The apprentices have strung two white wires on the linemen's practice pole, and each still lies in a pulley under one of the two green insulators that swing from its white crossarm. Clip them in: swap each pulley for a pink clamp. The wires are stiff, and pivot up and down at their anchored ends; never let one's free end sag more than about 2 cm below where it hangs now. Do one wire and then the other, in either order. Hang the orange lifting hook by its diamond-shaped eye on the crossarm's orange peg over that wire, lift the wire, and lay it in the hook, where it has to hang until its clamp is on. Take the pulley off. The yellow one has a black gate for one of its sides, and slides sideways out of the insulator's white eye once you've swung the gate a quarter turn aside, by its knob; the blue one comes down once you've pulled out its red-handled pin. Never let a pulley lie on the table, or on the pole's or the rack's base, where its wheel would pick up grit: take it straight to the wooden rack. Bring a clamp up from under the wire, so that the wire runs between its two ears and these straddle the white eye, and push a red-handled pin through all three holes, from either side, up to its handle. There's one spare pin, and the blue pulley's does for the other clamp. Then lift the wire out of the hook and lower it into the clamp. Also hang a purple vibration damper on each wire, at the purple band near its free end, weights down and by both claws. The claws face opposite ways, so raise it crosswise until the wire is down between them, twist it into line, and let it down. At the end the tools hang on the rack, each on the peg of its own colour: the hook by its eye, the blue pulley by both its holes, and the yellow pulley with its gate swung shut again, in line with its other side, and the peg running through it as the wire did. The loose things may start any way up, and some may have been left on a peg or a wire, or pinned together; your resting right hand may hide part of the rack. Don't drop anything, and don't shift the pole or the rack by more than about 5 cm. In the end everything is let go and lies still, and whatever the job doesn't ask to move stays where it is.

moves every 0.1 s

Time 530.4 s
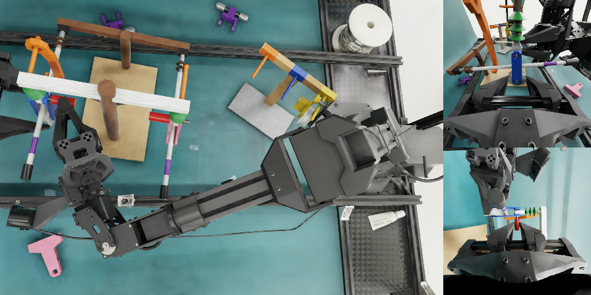C571 R475646298458498591503400499012 L468663299597521491491499400042

R509498498
R509498498
R509498498
R510498498
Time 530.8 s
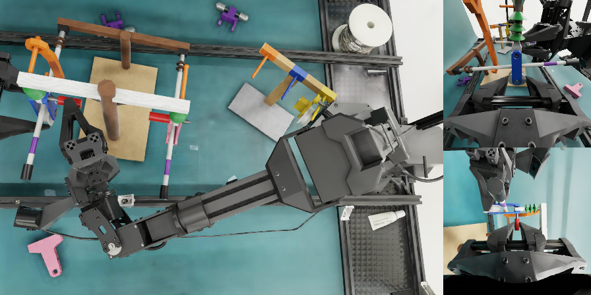C571 R477647298458498591503400499012 L468663299597521491491499400042

R509498498
R509498498
R510497497
R508497498
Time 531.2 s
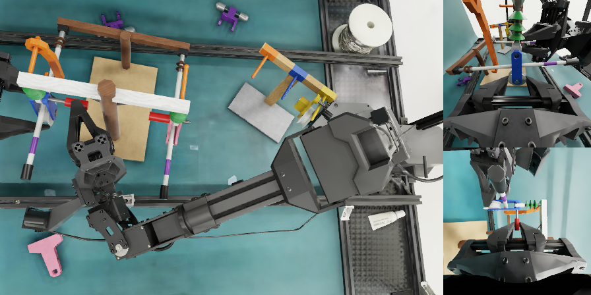C571 R479647298458498591502400499012 L468663299597521491491499400042

R509497499
R510497498
R509497498
R505496498
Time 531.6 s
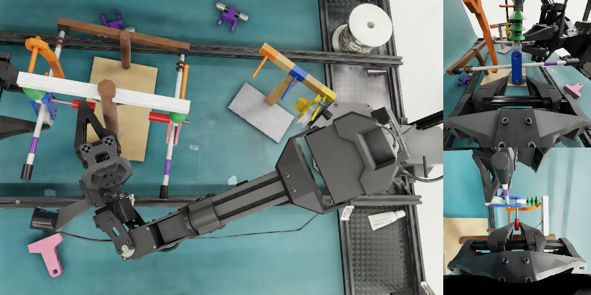C571 R481648298459499591501400499012 L468663299597521491491499400042

R503494499
R502493498
R502492498
R501492498
R501492498
R501491498
R501492498
R501492498
R501492498
R501492498
R501492498
R501493498
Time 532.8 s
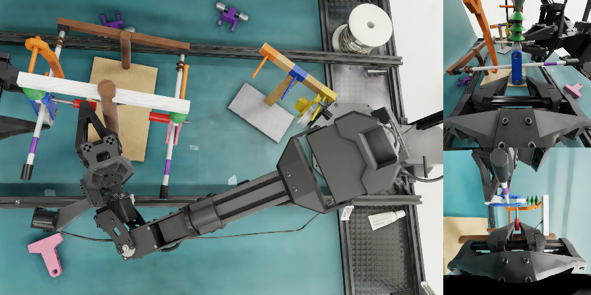C571 R482647298459499591502400500012 L468663299597521491491499400042

R501495498
R501497498
R501498499
R500498499
hold
R500499498
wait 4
R499499488 L500507499
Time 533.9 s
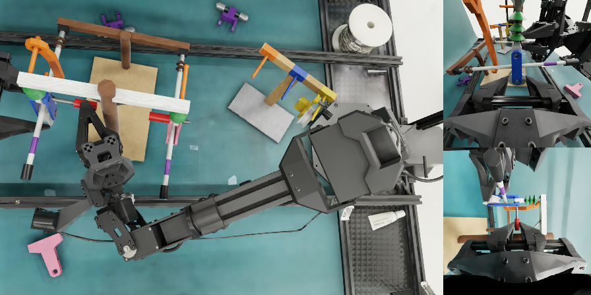C571 R482646297459499591502400500012 L468663299597521491491499400042

R499498477 L500514499
R504488470493499501490 L500522500
R509484470486498501490 L500526500
R508483479487498501490 L500520501
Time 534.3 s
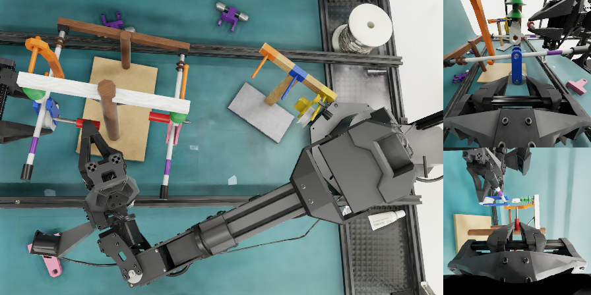C571 R484643288458507590504401509012 L468670299597521491491499400042

R512474487485498502490 L498518501
R518473491482498501490 L496520501
R515479494486498500490 L496517501
R520483496486497499490 L488511504
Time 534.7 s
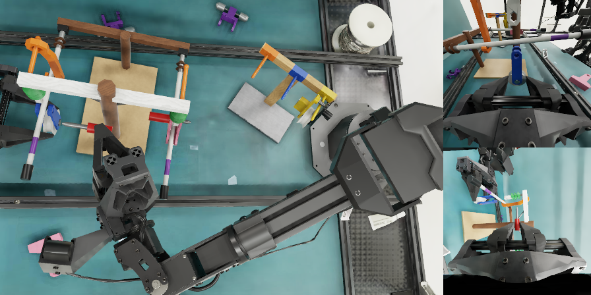C571 R490633285456522587507404528012 L467676298597521490490499400042

R526485499484497498490 L478509504
R520488500487498498490 L480506504
R523491501486498498490 L486505501
R528496502483498498490 L492504497
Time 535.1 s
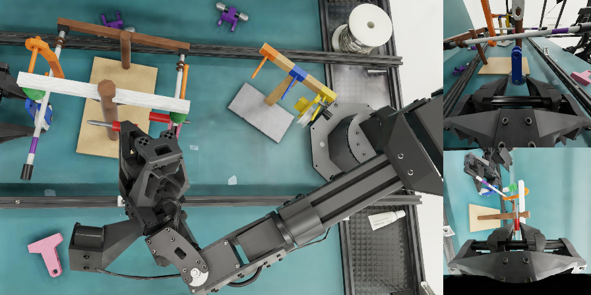C571 R499628285455538581506411545012 L463677300598520491491500400042

R531499502480498499490 L494503497
R529505501479499499490 L494503498
R523514498478500499490 L494503498
R517520496478501499490 L495503498
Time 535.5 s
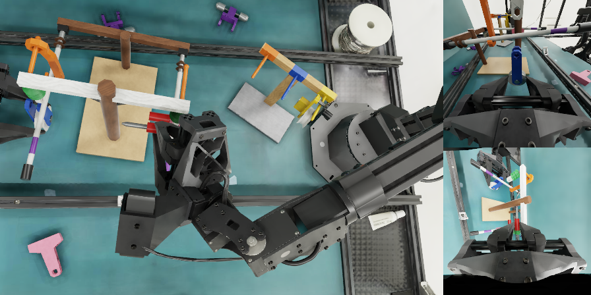C571 R509628285454557568507426567012 L463677300598519491491500400042

R511523495478501499490 L494503498
R508525496478501498490 L494503498
R510525498478500499490 L494503498
R514526499478500499490 L494503498
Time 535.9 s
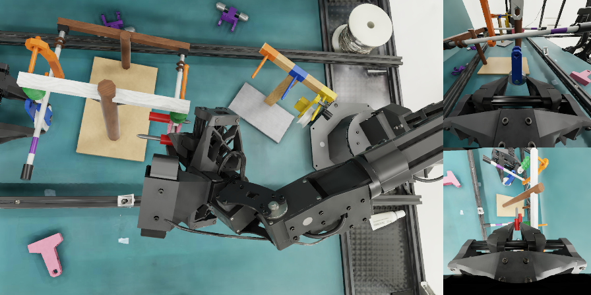C571 R514634283454573550508447585012 L463677300598519491491500400042

R520527500478500500490 L495503498
R524530501478499500490 L495503498
R525535501480499499490 L496502499
R524538501482500498490 L496502499
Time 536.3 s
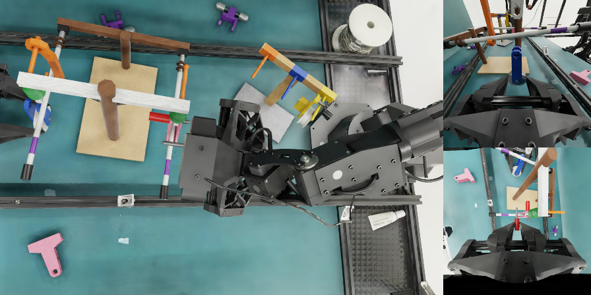C571 R524642283452583529508471595012 L463677300598520491491500400042

R521537500486500498490 L496502498
R519540500488501497490 L496502498
R517543500489501497490 L496502499
R517546500489502496490 L496502499
